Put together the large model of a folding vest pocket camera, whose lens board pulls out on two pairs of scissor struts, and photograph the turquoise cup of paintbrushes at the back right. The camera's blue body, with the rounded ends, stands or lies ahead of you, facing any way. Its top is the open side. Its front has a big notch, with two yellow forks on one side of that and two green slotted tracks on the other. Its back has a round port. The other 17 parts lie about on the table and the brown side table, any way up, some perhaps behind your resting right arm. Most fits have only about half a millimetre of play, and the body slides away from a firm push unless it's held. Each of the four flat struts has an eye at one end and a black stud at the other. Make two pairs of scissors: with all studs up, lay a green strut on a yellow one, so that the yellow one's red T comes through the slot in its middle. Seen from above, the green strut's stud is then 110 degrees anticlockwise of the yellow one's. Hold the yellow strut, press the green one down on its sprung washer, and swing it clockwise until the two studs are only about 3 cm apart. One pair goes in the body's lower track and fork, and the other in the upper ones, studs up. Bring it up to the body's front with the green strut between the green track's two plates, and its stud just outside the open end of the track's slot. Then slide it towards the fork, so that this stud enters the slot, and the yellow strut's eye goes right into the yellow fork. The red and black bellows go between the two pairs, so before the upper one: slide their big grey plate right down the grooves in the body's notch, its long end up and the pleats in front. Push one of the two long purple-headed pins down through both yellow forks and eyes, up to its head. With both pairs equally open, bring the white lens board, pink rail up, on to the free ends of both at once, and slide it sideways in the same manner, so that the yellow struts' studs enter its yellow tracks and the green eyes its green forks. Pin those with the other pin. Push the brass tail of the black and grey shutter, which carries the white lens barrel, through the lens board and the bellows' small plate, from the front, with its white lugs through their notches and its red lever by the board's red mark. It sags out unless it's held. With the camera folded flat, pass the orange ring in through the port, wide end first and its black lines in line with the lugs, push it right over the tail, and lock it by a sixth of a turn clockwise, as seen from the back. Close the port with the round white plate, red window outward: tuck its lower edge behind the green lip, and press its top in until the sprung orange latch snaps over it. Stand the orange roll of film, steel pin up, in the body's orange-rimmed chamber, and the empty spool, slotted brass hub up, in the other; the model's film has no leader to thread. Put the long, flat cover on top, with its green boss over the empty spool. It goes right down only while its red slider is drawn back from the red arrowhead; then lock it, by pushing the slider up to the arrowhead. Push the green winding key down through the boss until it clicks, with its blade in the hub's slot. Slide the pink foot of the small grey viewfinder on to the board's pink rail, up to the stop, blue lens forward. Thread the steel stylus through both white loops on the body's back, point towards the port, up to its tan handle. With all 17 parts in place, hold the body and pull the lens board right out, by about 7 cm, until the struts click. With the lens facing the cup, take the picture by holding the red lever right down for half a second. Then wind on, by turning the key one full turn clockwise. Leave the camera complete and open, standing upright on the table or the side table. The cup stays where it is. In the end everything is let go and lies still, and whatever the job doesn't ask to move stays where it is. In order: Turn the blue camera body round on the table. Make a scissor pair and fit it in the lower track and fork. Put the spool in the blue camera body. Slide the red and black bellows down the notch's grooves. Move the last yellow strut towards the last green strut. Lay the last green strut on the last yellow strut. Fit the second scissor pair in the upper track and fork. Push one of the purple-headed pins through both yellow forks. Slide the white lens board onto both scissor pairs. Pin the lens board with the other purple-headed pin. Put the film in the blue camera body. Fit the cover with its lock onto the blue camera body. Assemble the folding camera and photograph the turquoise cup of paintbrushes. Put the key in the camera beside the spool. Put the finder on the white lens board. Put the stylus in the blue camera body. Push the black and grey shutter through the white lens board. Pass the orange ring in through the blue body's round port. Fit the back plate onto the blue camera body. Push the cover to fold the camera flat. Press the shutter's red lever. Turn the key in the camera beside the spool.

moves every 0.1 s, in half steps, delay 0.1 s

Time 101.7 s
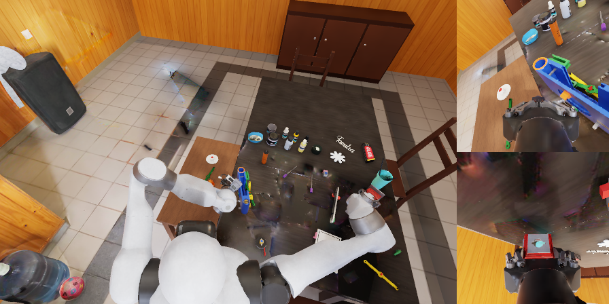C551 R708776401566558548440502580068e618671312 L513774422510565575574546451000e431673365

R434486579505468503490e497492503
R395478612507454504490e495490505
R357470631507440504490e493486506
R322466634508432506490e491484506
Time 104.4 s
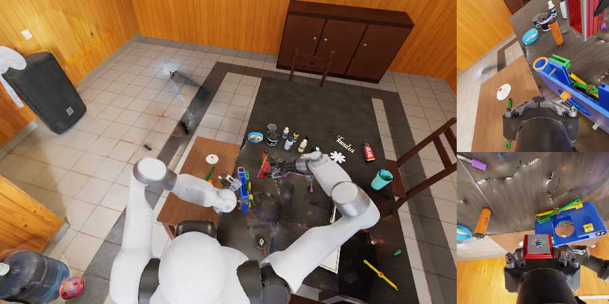C551 R553752421427565521472499404068e603657326 L513774422509565575574546451000e431674365

R420508424500434485490e455492543
R473506470500474494490e482498517
R497500497
hold
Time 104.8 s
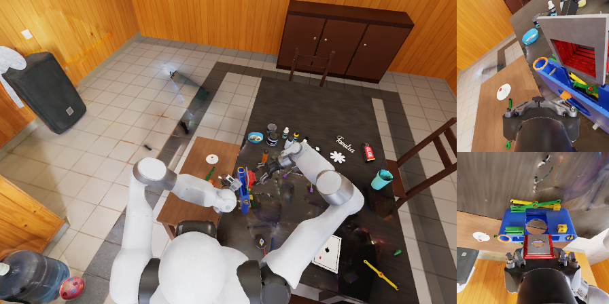C551 R538753408430571493511501401068e595655334 L513774422509565575574546451000e431674365

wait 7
R502506501
R502510501499500502490
R502510499
R500504500
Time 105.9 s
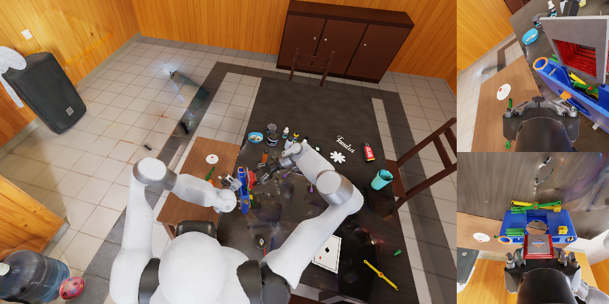C551 R539754408430571493511501401068e595655335 L513774422509565575574546451000e431674365

hold
R498500499
R498502499e511508495
R498502499e513510494
R498510499
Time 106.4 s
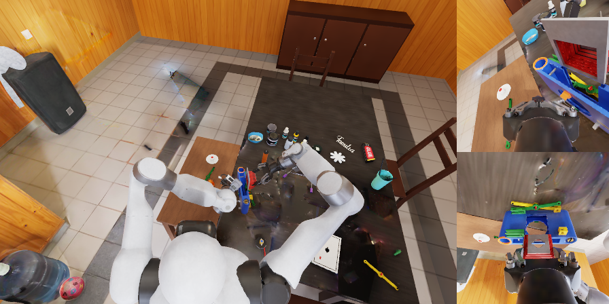C551 R539754409429570493511501401068e596657335 L513774422509565575574546451000e431674365

R498516499
R498522499
R499522498
R500518500
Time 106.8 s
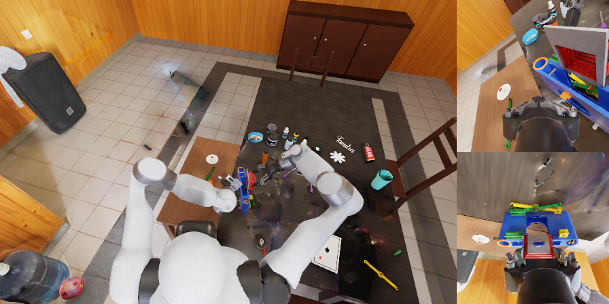C551 R539757409429570493511501401068e597658335 L513774422509565575574546451000e431674365

R500516500
R500518500e512516499
R500522500e514518498
R500522500
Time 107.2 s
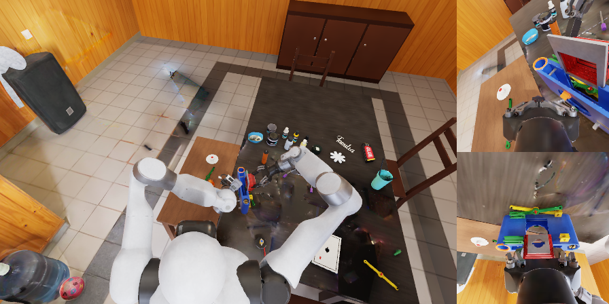C551 R539760408429570492511501401068e597660336 L513774422509565575574546451000e431674365

R500516500
R500514500
R500518500
R500522500
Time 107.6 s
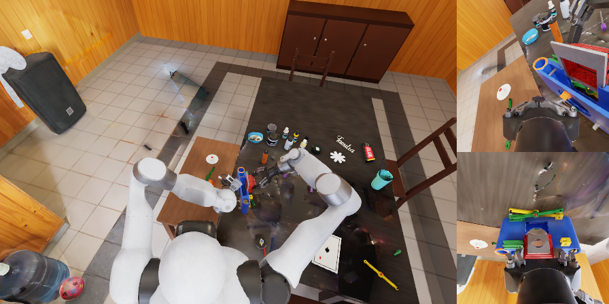C551 R539764408429570493511501401068e598662337 L513774422509565575574546451000e431674365

R500522500
R500514500e514516496
R500514500e515518496
R500518500
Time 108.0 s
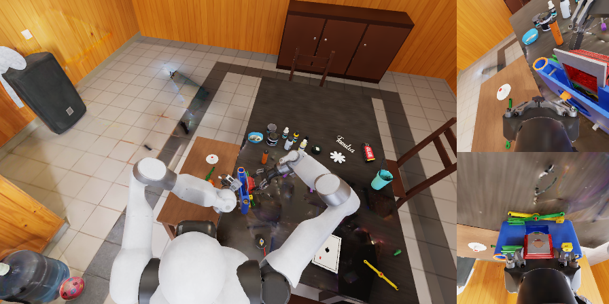C551 R539767408429570492511501401068e598665338 L513774422509565575574546451000e431674365

R500522500
R500520500
R500514500
R501514502
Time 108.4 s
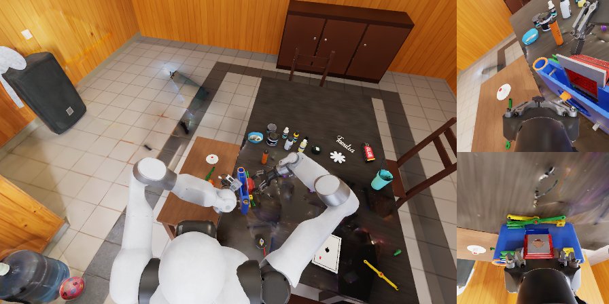C551 R539771408429570493511501401068e599667339 L513774422509565575574546451000e431674365

R501516502e512518497
R500518500e514520496
R501514502
R502514501
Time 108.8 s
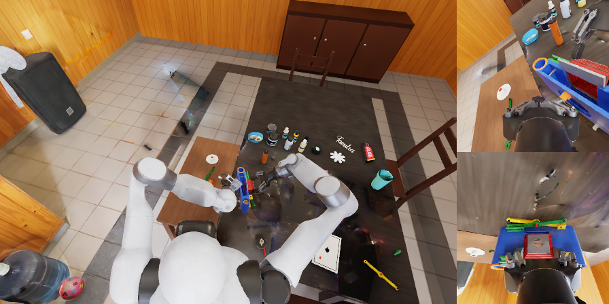C551 R538774408429570492511501401068e600670339 L513774422509565575574546451000e431674365

R502512501
R502510501
R501510502
R501510502
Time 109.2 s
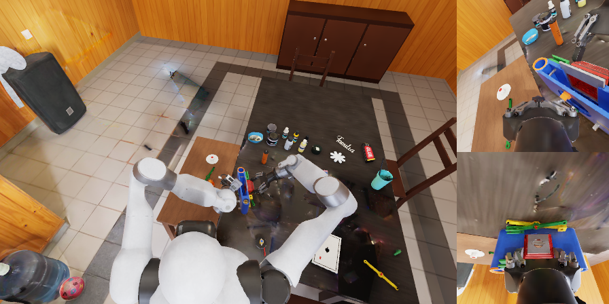C551 R538775408429570492511501401068e600671339 L513774422509565575574546451000e431674365

R502510499e513514494
R502510501e514516492
R501510502
R501510502
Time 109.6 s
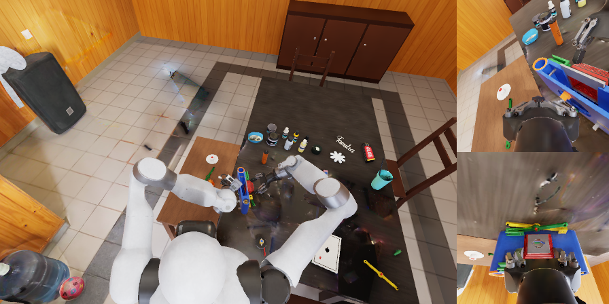C551 R538777408429570492511501401068e601673339 L513774422509565575574546451000e431674365

R502510501
R502510501
R502512501
R501508502
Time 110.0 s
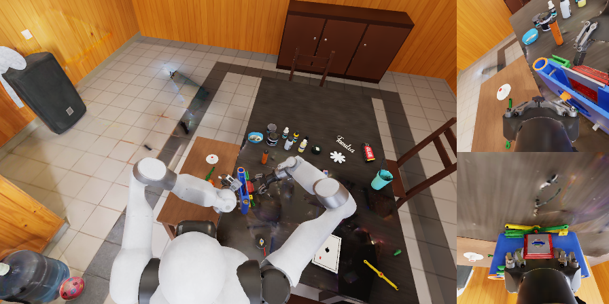C551 R538779408429570492511501401068e601674340 L513774422509565575574546451000e431674365

R501504502e511510493
Re511508493
hold
hold
